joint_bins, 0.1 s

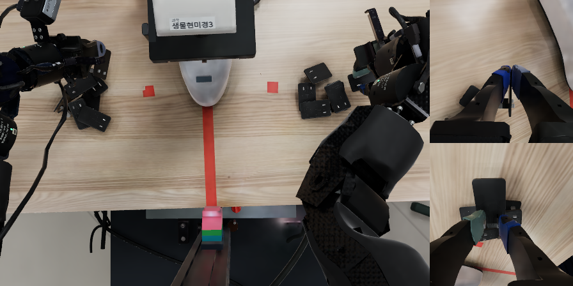R joints 34 -1 47 57 -12 -38 -74, 287 -244 60, -1 11 -99, -96 -28 -3, 15. L joints -27 -27 19 50 -53 -21 46, 351 179 61, 41 -47 -78, -18 -88 44, 2. Camera 154 -29 714, 6 3 -100, -2 -100 -3

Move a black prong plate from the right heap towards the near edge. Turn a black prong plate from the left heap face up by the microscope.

122 125 124 138 129 149 125 20 129 125 131 131 132 118 125 0
